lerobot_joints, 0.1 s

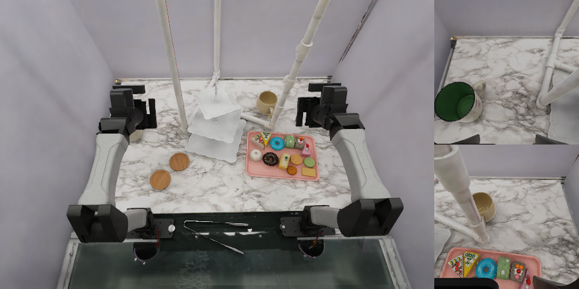R joints 1 73 72 -42 0 0, 339 -300 230, 74 1 -68, 1 -100 0, 74. L joints 0 72 71 -40 1 0, 339 301 233, 75 -2 -66, -1 -100 1, 74. Camera -167 42 961, 49 -1 -87, -1 -100 0
{"right_j1.pos": 1.0, "right_j2.pos": 73.1, "right_j3.pos": 72.3, "right_j4.pos": -41.8, "right_j5.pos": 0.5, "right_j6.pos": 0.3, "right_grip.pos": 100, "left_j1.pos": -0.2, "left_j2.pos": 71.9, "left_j3.pos": 71.1, "left_j4.pos": -40.2, "left_j5.pos": 0.8, "left_j6.pos": -0.4, "left_grip.pos": 100}

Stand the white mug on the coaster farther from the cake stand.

{"right_j1.pos": 1.0, "right_j2.pos": 73.1, "right_j3.pos": 72.3, "right_j4.pos": -41.8, "right_j5.pos": 0.5, "right_j6.pos": 0.3, "right_grip.pos": 100, "left_j1.pos": 2.4, "left_j2.pos": 73.6, "left_j3.pos": 72.8, "left_j4.pos": -41.4, "left_j5.pos": 4.7, "left_j6.pos": 4.3, "left_grip.pos": 89}
